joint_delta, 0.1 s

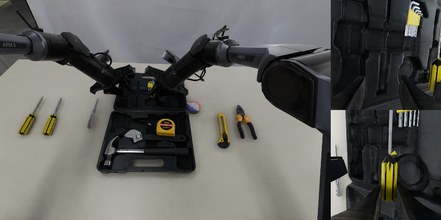R joints 13 130 -98 43 51 -4, 441 -5 80, 12 59 -80, 3 -81 -59, 15. L joints -15 122 -86 -38 44 4, 455 101 76, 25 -50 -83, 7 -85 53, 36. Camera 17 -23 472, 66 -3 -75, 0 -100 4

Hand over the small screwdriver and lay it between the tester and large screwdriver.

R516499519603482437485 L545483511363556603520
